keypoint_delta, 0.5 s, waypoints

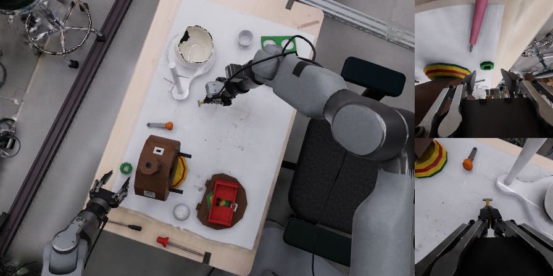R 0 1000 259, -55 83 -10, -19 0 98, 5. L -277 1001 12, 24 70 67, -94 0 34, 56. Camera 1037, 1 99 13, 100 -1 0

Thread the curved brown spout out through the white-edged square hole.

R527499485507504501508504490 L500500500496500501504500499
